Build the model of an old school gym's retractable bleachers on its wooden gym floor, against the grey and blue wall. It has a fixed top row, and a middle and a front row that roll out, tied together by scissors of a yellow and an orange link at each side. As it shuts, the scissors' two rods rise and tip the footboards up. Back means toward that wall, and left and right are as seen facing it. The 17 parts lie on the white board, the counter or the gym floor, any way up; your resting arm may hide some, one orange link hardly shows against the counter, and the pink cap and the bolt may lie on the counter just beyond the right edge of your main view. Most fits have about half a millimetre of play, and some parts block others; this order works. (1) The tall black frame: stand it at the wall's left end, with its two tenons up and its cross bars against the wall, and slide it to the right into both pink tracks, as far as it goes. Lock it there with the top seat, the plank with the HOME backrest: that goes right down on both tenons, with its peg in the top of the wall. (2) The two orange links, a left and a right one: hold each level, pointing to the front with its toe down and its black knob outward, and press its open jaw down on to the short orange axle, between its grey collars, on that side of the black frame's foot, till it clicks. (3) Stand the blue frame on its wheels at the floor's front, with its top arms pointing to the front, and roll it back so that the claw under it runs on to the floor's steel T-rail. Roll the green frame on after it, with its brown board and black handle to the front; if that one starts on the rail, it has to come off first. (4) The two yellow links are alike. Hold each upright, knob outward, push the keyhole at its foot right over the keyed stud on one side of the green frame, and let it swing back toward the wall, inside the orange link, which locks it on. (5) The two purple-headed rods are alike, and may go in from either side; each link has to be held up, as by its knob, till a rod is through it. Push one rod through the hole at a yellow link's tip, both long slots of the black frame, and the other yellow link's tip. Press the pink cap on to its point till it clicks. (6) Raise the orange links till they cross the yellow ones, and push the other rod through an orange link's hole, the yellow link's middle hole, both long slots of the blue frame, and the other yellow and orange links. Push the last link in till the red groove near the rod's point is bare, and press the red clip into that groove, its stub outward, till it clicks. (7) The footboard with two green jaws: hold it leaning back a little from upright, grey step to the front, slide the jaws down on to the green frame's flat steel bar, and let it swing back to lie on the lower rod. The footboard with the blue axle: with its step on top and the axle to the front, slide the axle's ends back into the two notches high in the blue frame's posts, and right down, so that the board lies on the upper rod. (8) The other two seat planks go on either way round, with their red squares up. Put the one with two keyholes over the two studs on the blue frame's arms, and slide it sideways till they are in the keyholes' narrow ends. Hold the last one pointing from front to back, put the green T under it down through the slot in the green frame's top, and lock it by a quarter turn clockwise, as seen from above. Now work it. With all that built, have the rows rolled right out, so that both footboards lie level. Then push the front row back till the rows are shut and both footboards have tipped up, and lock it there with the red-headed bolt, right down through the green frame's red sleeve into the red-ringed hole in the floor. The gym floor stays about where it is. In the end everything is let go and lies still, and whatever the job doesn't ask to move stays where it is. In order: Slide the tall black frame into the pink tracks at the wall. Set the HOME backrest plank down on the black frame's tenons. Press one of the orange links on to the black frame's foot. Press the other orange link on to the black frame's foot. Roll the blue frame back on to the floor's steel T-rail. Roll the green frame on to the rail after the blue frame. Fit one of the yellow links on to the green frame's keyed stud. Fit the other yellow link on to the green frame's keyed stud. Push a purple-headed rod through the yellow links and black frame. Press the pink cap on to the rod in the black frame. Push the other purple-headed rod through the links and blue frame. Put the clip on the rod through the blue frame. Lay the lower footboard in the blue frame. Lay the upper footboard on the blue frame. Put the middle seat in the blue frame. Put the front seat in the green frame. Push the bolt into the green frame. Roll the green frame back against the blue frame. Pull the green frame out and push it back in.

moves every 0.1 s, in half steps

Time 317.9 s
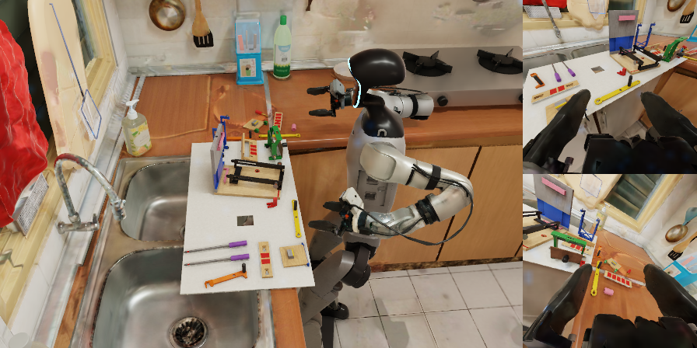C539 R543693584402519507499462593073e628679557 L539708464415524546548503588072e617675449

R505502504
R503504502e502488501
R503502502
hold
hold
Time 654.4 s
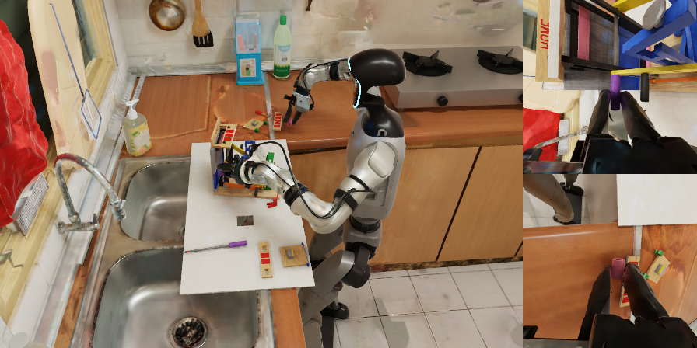C539 R527718593467593482406468509016e582663582 L474699501431540560548588496012e537687441

R464484478497496510490
R464482478497498510490
R464482475497498510490
R464480475496498509490
R464480475496496509490
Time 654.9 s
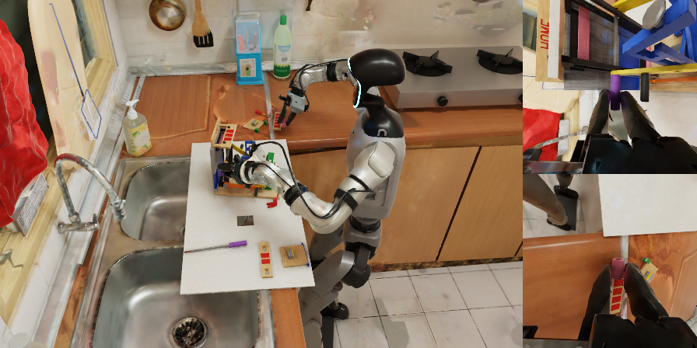C539 R520716588463591480407464508016e580664582 L474699501431540560548588496012e537687441

R464480475496496509490
R465480477498498509490
R466480475498498509490
R466480475498498509490
R466480475498498509490
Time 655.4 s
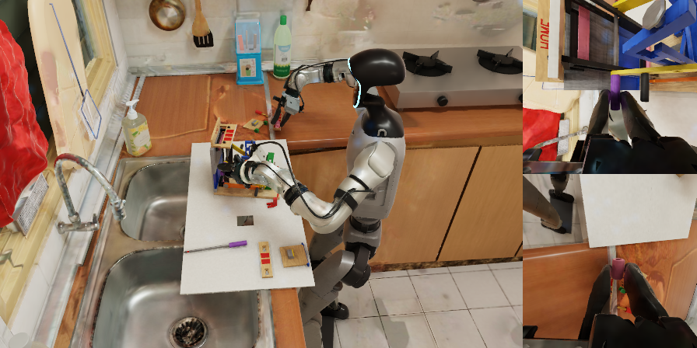C539 R515714584460589478408461508016e578664582 L474699501431540560548588496012e537687441

R465478474497498510490
R465478474497498510490
R466478472497498510490
R466476472498498509490
R466476472498498509490
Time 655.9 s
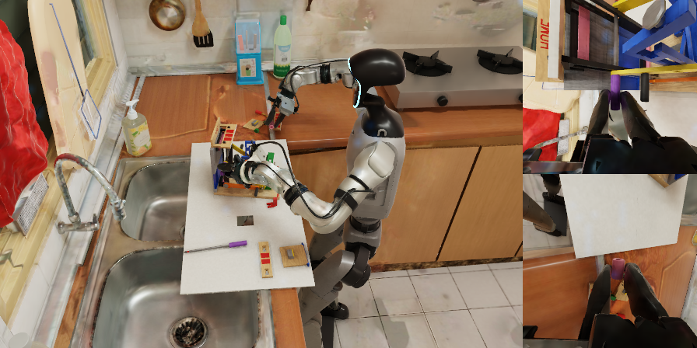C539 R509712580457587477410458508016e575665582 L474699501431540560548588496012e537687441

R466476472500498510490
R468478473500498510490
R468476473500498510490
R466476475500498510490
R466474475500500510490
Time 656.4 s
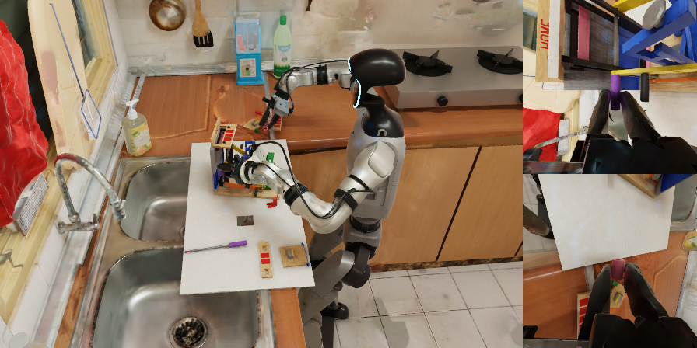C539 R505710575455586476411456509016e573665581 L474699501431540560548588496012e537687441

R466476472502498511490
R468474473502498511490
R468476473502498511490
R468474473502500511490
R467474471502500511490
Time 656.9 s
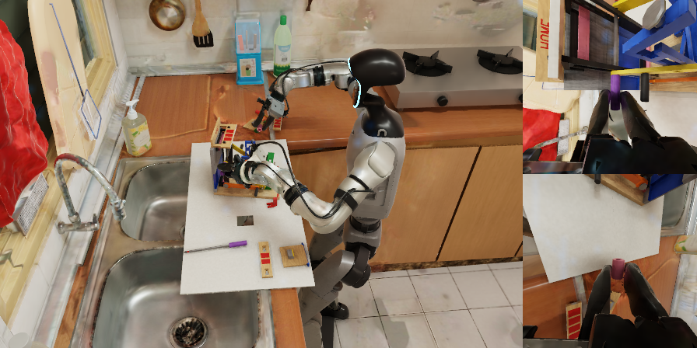C539 R499708570452584477413452509016e569665580 L474699501431540560548588496012e537687441

R467472471502500511490
R466472472502500511490
R466472472503500512490
R468472473503500512490
R470472473503500512490
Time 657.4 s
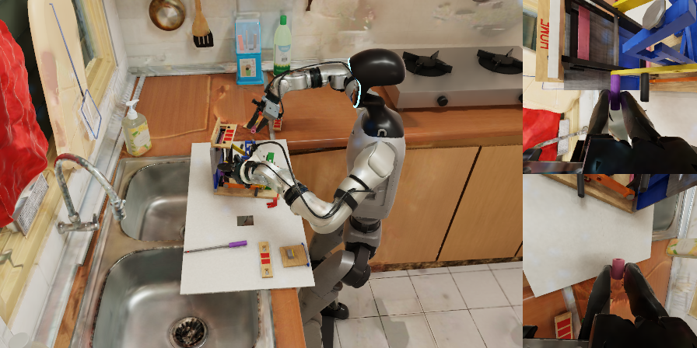C539 R494707566449583478414450510016e566665579 L474699501431540560548588496012e537687441

R469472472503500512490
R467470471503500512490
R467470471504500515490
R468470473504502515490
R469470472504502515490
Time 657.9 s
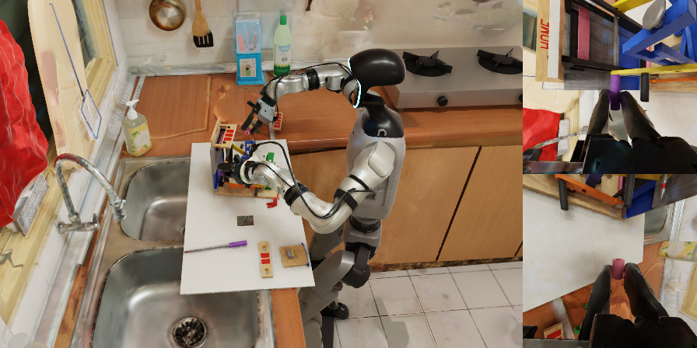C539 R489705560444581481417445511016e562666578 L474699501431540560548588496012e537687441

R469470472505500514490
R469468472505500514490
R469468472504500515490
R470470473504502515490
R474470475504502515490
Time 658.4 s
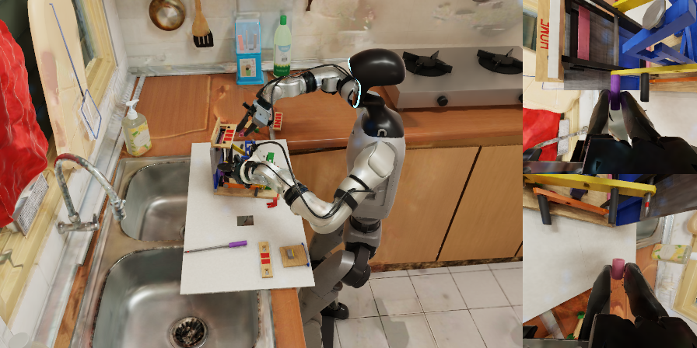C539 R485703556441579483420442512016e558666576 L474699501431540560548588496012e537687441

R475470476504500515490
R477470478505500514490
R477470478503500512490
R478470479503498512490
R480472483503500512490
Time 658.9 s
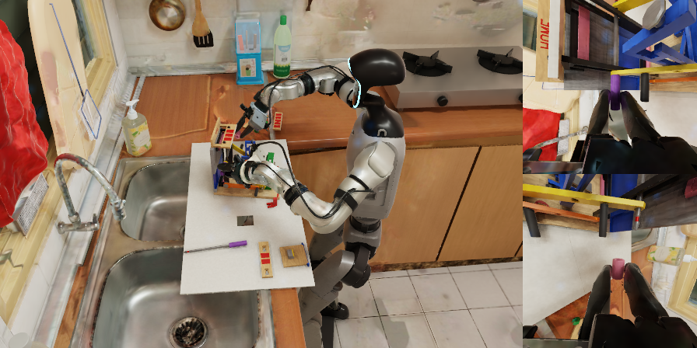C539 R482702552437577486422439512016e555666574 L474699501431540560548588496012e537687441

R480470483503498512490
R482470484503500512490
R485472486502498511490
R487474488502498511490
R488474483501496508490
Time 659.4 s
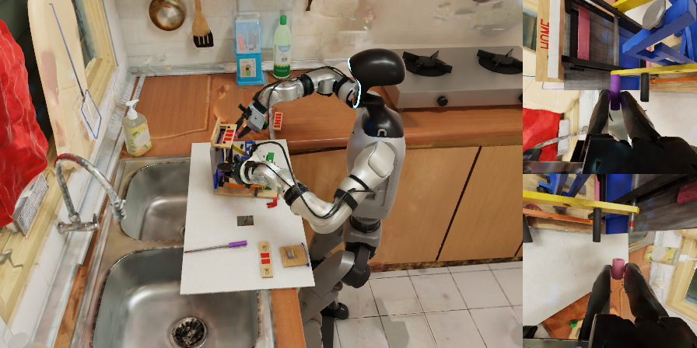C539 R480701551436575487423437513016e553666573 L474699501431540560548588496012e537687441

R489474482501496508490
R490474483501498508490
R492476484501498508490
R490474483501496508490
R490472483501496508490
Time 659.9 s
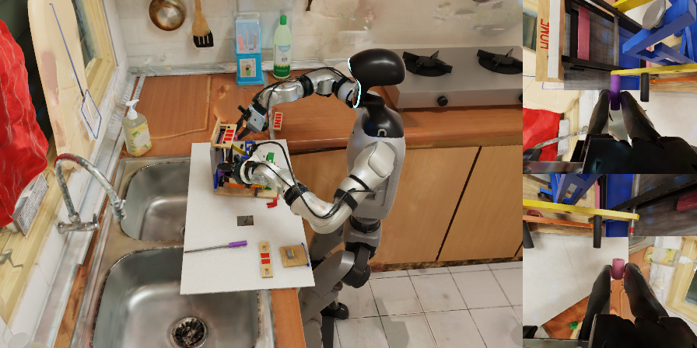C539 R480702549436576487423437512016e553666572 L474699501431540560548588496012e537687441

R489472484501496508490
R489474484501498508490
R490476483501496508490
R491476486501498508490
R492474484501496508490
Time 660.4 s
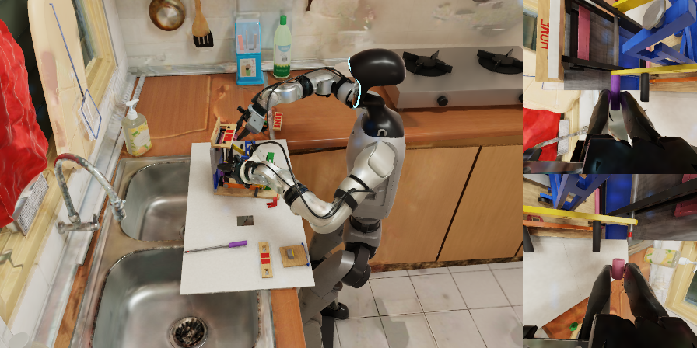C539 R480702548436576487423437513016e552666572 L474699501431540560548588496012e537687441

R490474483500496510490
R490474483500496510490
R490474483500496510490
R492476484501496508490
R491474486501496508490
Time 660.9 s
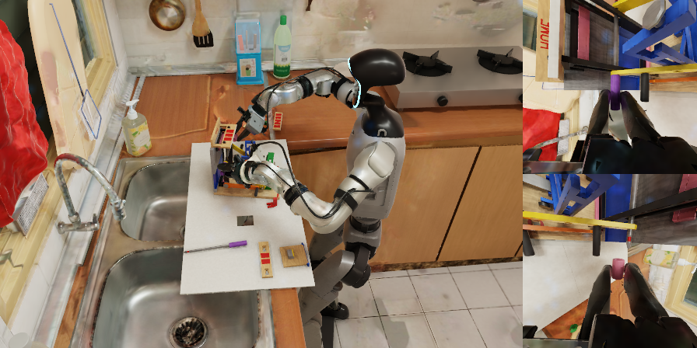C539 R479701547436575487424437512016e551666571 L474699501431540560548588496012e537687441

R491474488501498508490
R491474488501498508490
R492474491501496508490
R491474488501496508490
R494480491500496507490
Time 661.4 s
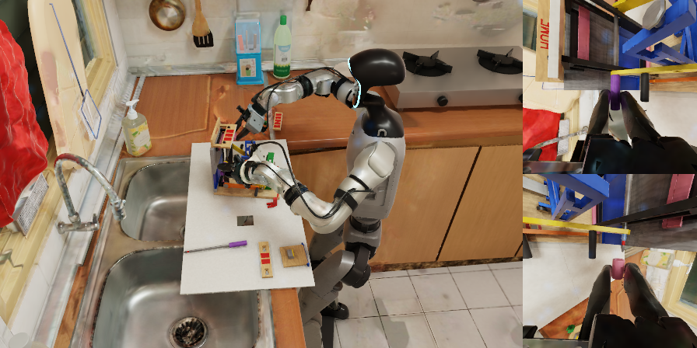C539 R479699546434574487425435511016e551666571 L474699501431540560548588496012e537687441

R495488496
R497494498
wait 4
R500500500
R500500497
R499500494
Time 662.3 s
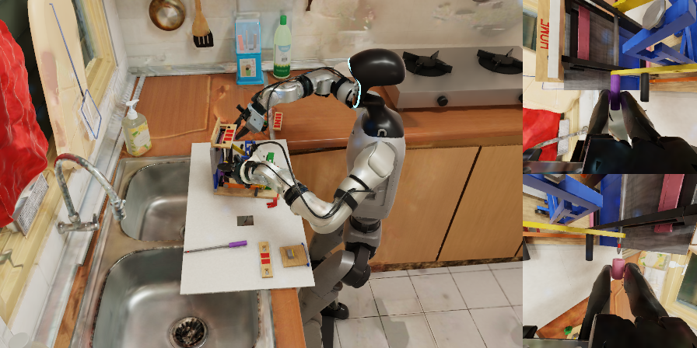C539 R478698545433573486426434511016e551666571 L474699501431540560548588496012e537687441

R499500494
hold
R500500497
R501502496
R500502493
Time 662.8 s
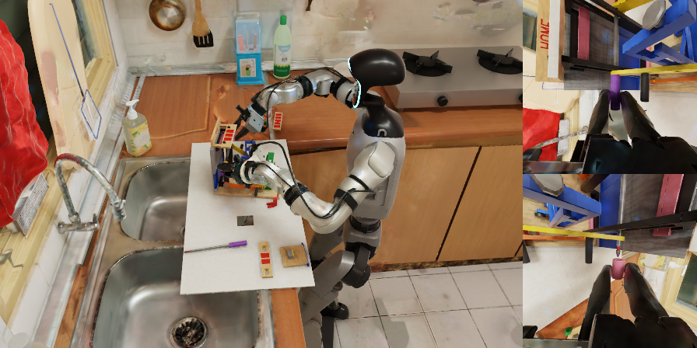C539 R478698544433573486426434511016e550666570 L474699501431540560548588496012e537687441

R500500493
R501500496
R501500496
R500502493
R500502493
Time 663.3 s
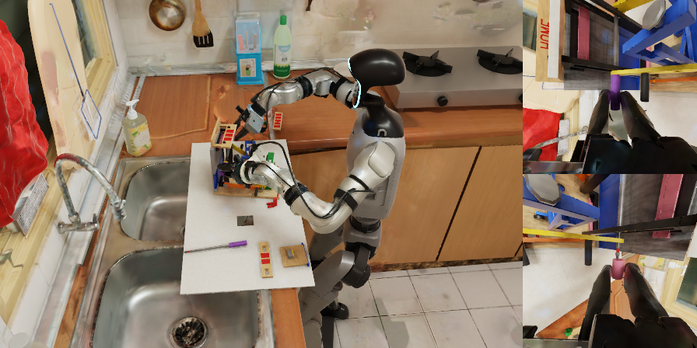C539 R478698543433573486426434511016e550666570 L474699501431540560548588496012e537687441

R500502493
R501500496
R502500494
R500500493
R502500491
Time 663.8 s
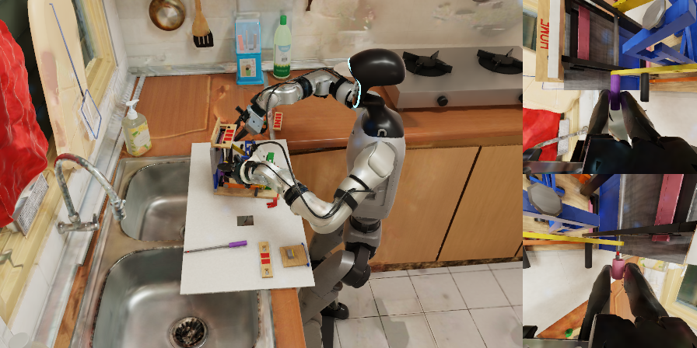C539 R478698542433573487426434511016e549666569 L474699501431540560548588496012e537687441

R499500492
R499500494
R500500493
R502498491
R500498490
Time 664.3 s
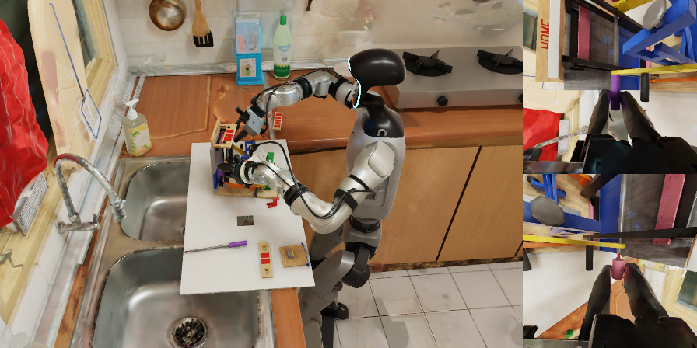C539 R478698542433573487426434512016e549666569 L474699501431540560547588496012e537687441

R500498490
R499498492
R500498493
R499498492
R499498492
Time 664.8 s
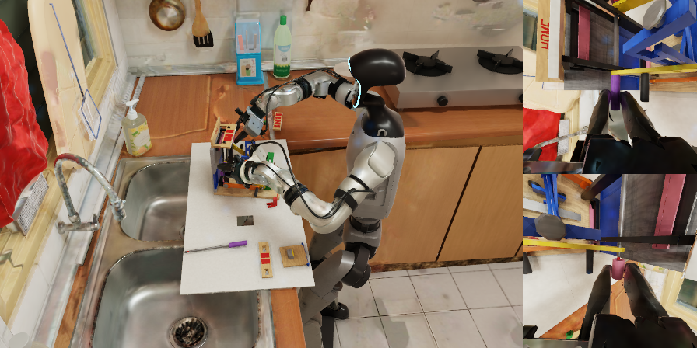C539 R477698540433573487426434511016e548666568 L474699501431540560547588496012e537687441

R499498492
R499498494
R499498494
R500498493
R499498492
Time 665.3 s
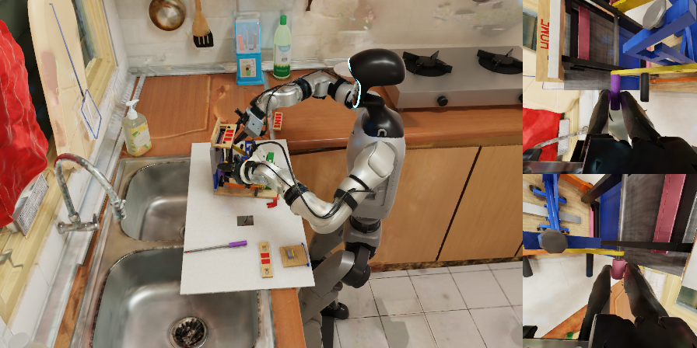C539 R477698539433573487426434511016e548666568 L474699501431540560547588496012e537687441

R499498492
R499498492
R500498490
R500498487
R500498487
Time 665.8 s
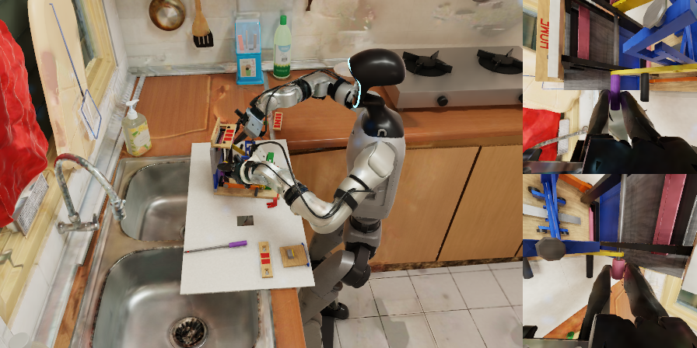C539 R477699539433573487426434512016e547666567 L474699501431540560548588496012e537687441

R500498487
R499498484
R500496483
R499496482
R499496482
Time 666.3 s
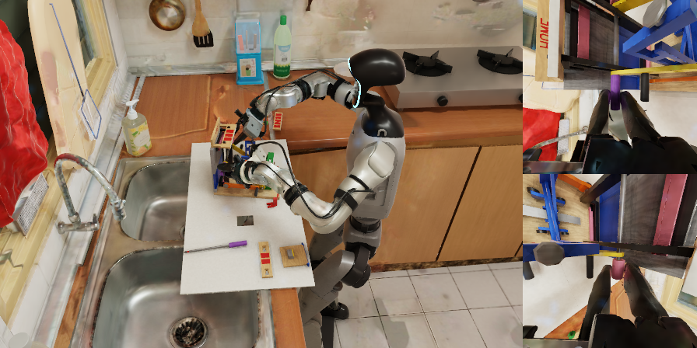C539 R477699539433574488425435513016e547666567 L474699500431540560548588496012e537687441

R497496480
R499496482
R500500500500500500490
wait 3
R501500496
R502498494
R500498493
R502498491
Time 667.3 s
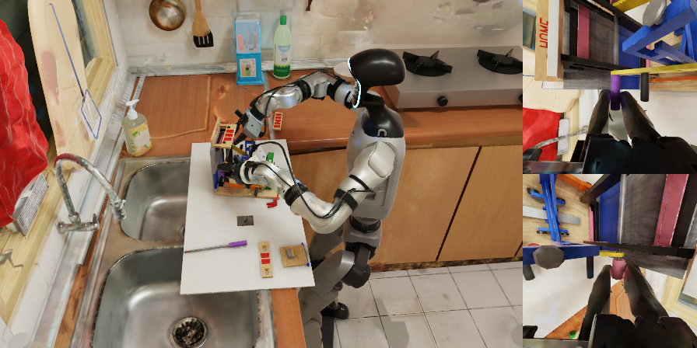C539 R477699539434574489425435513016e547666567 L474699500431540560548588496012e537687441

R500498490
R501498488
R498498489
R498498489
R500498487
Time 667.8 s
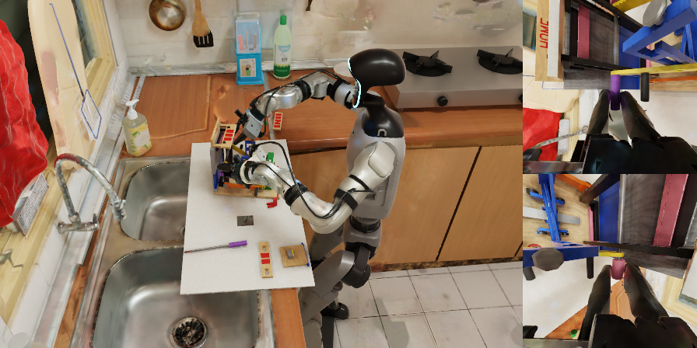C539 R477699539434574490425435514016e546666566 L474699500431540560548588496012e537687441

R499498484
R498498483
R499498482
R498498479
R498498479
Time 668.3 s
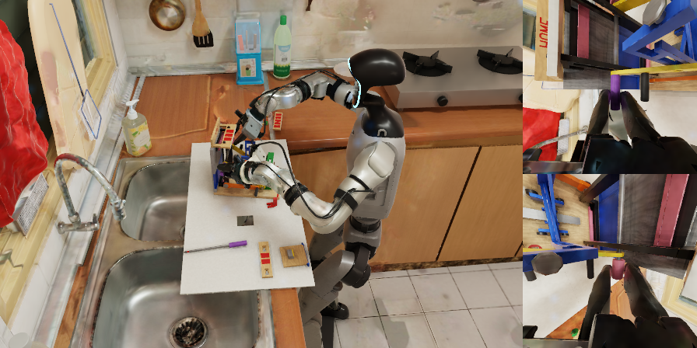C539 R477699539434575491425435515016e546666566 L474699500431540560548588496012e537687441

R497498480
R497498480499494502490
R499498482499494502490
R499496482499494502490
R499496482499494502490
R499496482499494502490
R499496482499494502490
R499496482499494502490
R502498481499490502490
R503500482497488500490
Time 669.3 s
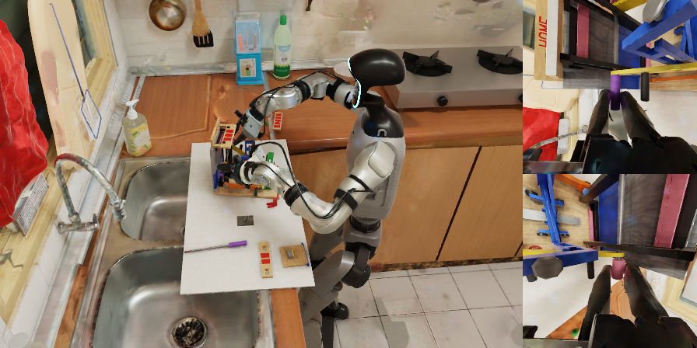C539 R477699539434575491425436515016e546666566 L474699500430540559548588496012e537687441

R502500481497488500490
R504504485497488498490
R506506492498490496490
R507506490498490496490
R507506490498492496490
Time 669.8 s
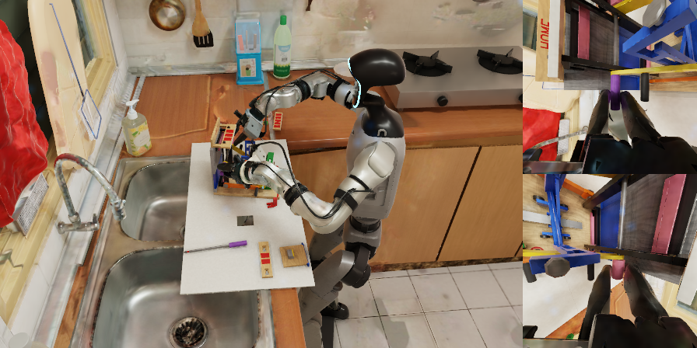C539 R477698537434574486425435511016e546666566 L474699501431540560547588497013e537687441

R506506489498494496490
R506506489
R505506486
R504506488
R504506491
R504506491
R504506491
R504504491
R504504491
R503502492
R503502492
R502502497
R501502498500498500490
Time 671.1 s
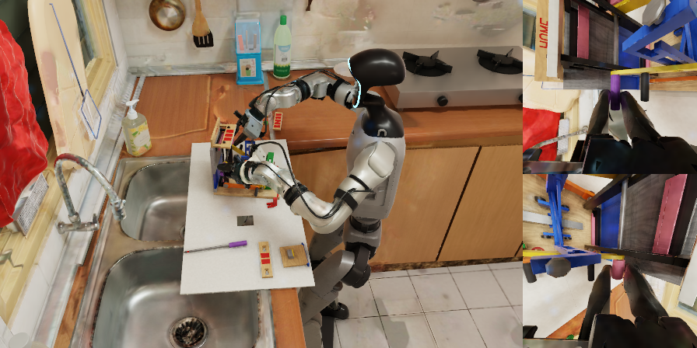C539 R477699537435574485424436511016e547666566 L474699500431540560548588496012e537687441

R502502501
R500502503500500500490
R500502503
R501502506501504498490
R500504507
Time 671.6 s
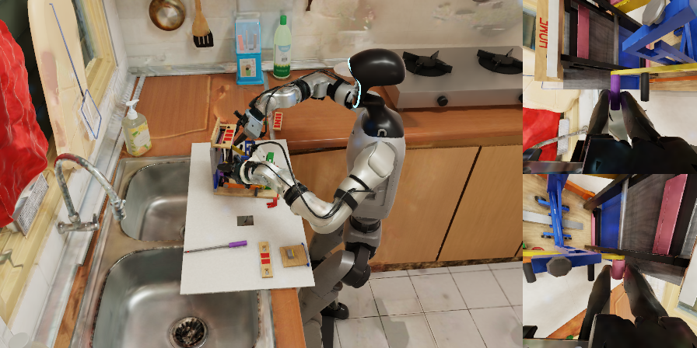C539 R477699537435574485424435511016e547666567 L474699500431540560548588496012e537687441

R501502508
R500502510
R499502512502504501490
R499502512
R499504514503504500490
R499504514501506498490
R501504516501506498490
R499504514501506498490
R499504514501506498490
R499504514501506498490
R499504514
R499504514
R500504513
R499504512
R500504510
R501504508
R501502506
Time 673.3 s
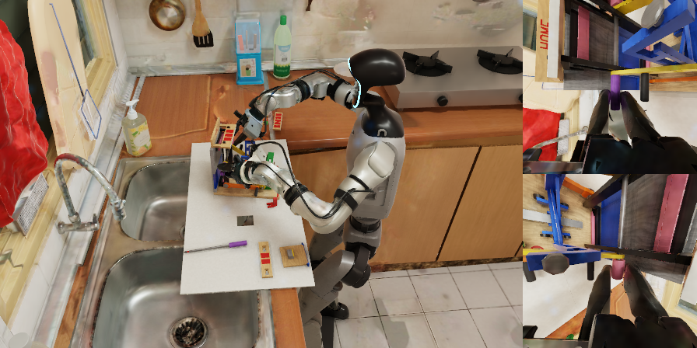C539 R477699537435574486424436511016e547666567 L474699501431540560548588496012e537687441

R501502506
R501502506
R499502504
R499502504
R500502503
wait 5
R499500502
R500498500
R500498497500498500490
R499496494
R500494487499494502490
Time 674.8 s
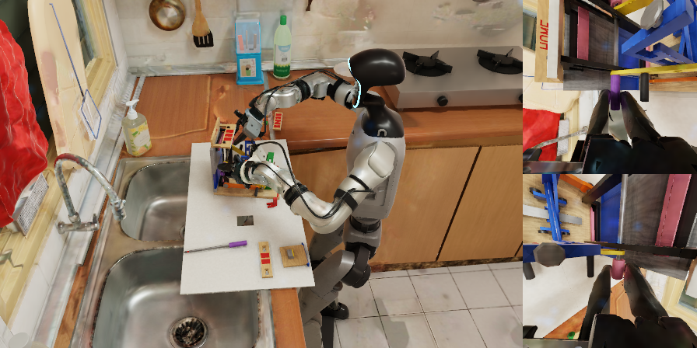C539 R477699539435575488424436512016e547666567 L474699501431540560548588496012e537687441

R499492484498494503490
R499492482498494503490
R498492479498492503490
R498492479498492503490
R500492477498492503490
R500492477498492503490
R498492479498492503490
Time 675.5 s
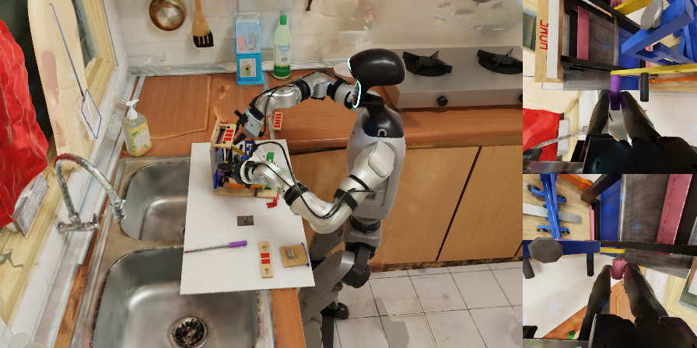C539 R477699539434575488425436512016e547666567 L474699501431540560548588496012e537687441

R500492477498492503490
R498492479498492503490
R499492482498492503490
R499492484499494502490
R500494487
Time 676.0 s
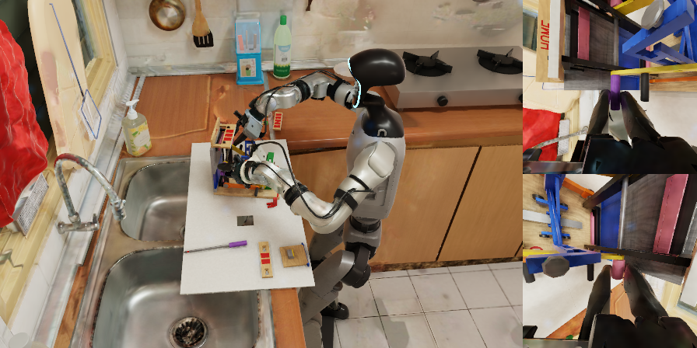C539 R477699537434574486425435511016e547666567 L474699501431540560547588496012e537687441

R501496498
hold
hold
hold
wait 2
R500498497500498500523 L500502500498500499518
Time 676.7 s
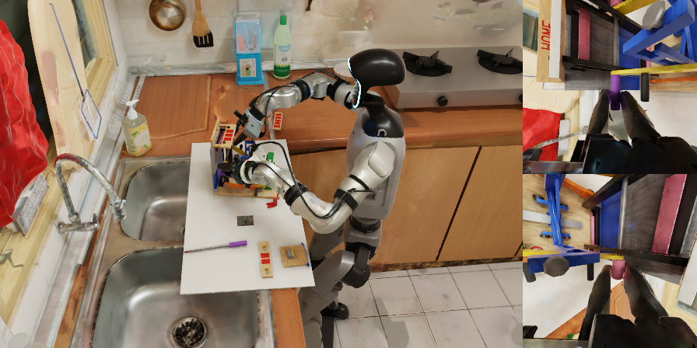C539 R477698537434574486425435510018e546666566 L474698501431540560547588496014e537687441

R498500496500498500523 L501500498500500500518
R497502500500502500518 L503500500500502500514
R497504510
R498502513 L500502497
R498502513 L498502493
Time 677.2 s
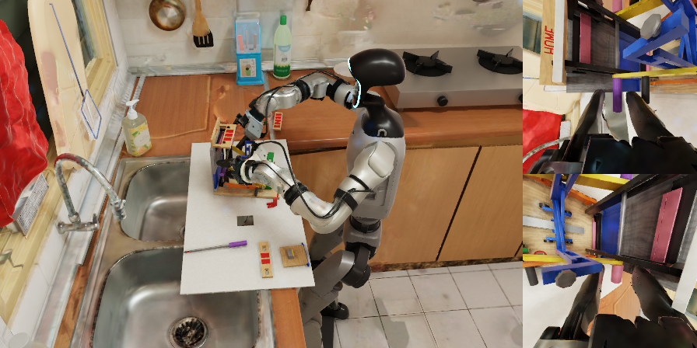C539 R477698535435574484424435509037e546666566 L474698501431539561547588496029e537687441

R498502513 L498504493
R497502510 L498504493
R498502509 L498502496
R498502506
R499502504
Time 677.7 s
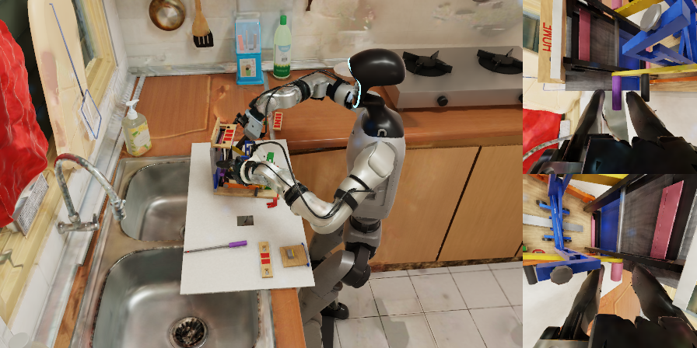C539 R477698536434574485424435510037e546666566 L474698501431539561547588496029e537687441

hold
hold
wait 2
R506494502 L506498495
R512488504 L513494490
R518486503 L516490489
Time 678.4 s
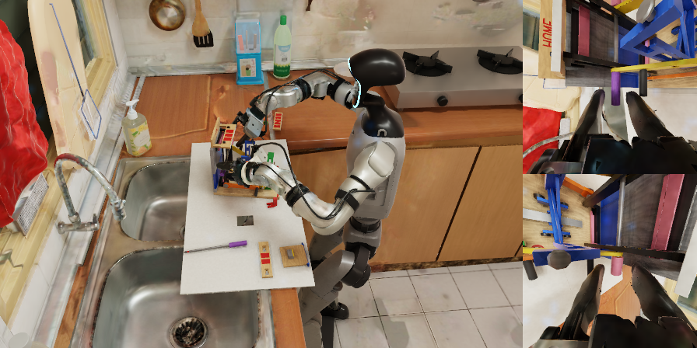C539 R478698538434574487425435511037e547666567 L475698499431540560547588496029e538687439

R518484496 L516488495
R516484495 L515490494
R514486495 L515492494
R511488496 L511492496
R511488496 L511492498
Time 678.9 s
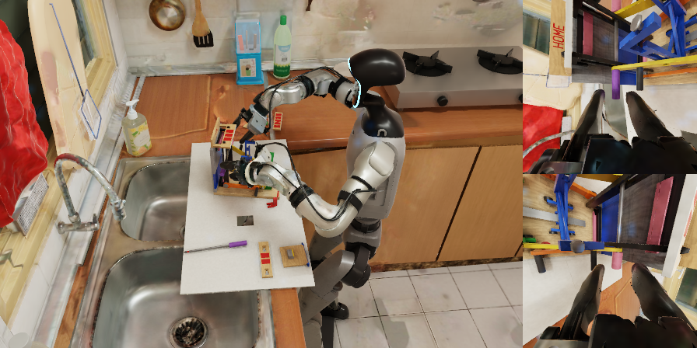C539 R480695538434574487425435511037e549664569 L477696497431539560547588496029e540686437

R511488496 L510494497
R511488496 L511496496
R509490494 L511496496
R509490494 L510496497
R509492494 L510496497
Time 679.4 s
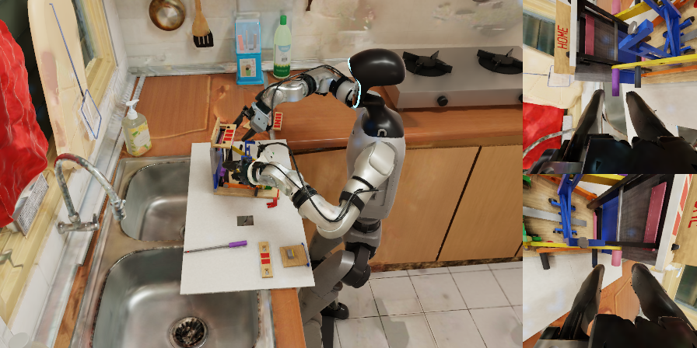C539 R482694539434574486425435511037e550663569 L479695496431539560547588496029e541686435

R508492496 L507496498
R506492495 L507496498
R506492495 L506496499
R506494495 L507498498
R508494496 L507500498498500499500
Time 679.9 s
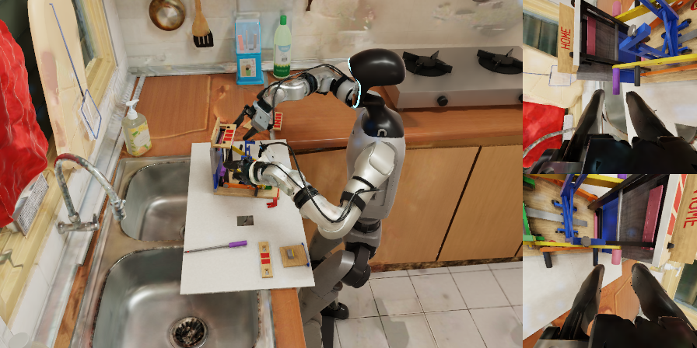C539 R483693539434574486425435511037e550663570 L480695495431539560547588496029e542685435

R508492496 L507498498
R506492495 L507498498
R506492495 L507498498
R505494496 L507500498
R506494495 L506498499
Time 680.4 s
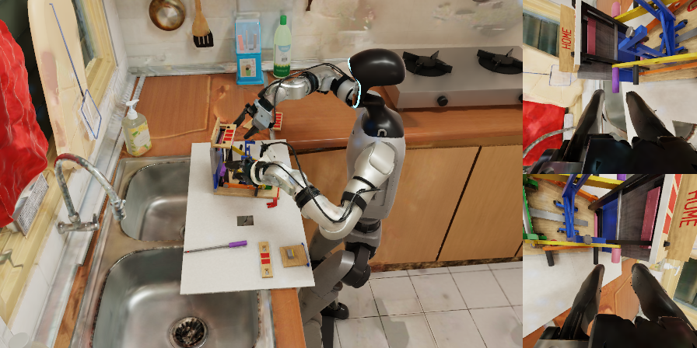C539 R484692539434574486425435511037e551662570 L481694494431540560547588496029e542685434

R506494495 L505498496
R506494495 L504498498
R505496496 L506500499
R504496495 L504500501
R504496495
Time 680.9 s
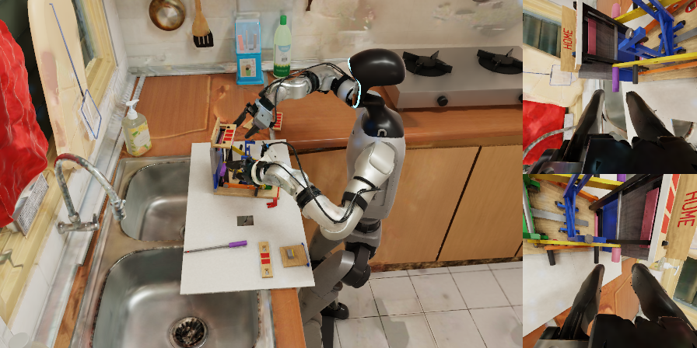C539 R484691539434574486425435511037e551662571 L481694494431540560547588496029e543684433

R502498494
R502498494
R501498496
hold
hold
R500502503485496504493 L491496498512494497496
